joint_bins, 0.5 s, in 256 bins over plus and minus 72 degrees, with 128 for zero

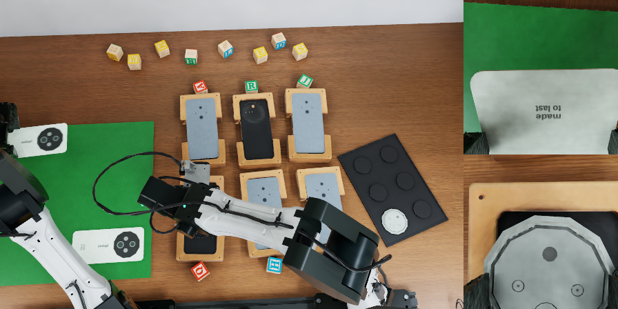R joints 62 117 78 -38 23 63, 255 95 56, 45 0 -89, -5 -100 -3, 52. L joints 34 143 135 -83 1 -60, 394 518 86, -1 -1 -100, 100 9 -1, 73. Camera 17 32 916, 36 -2 -93, -4 -100 0

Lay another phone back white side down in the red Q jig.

128 129 128 128 128 128 110 114 110 104 164 150 154 156
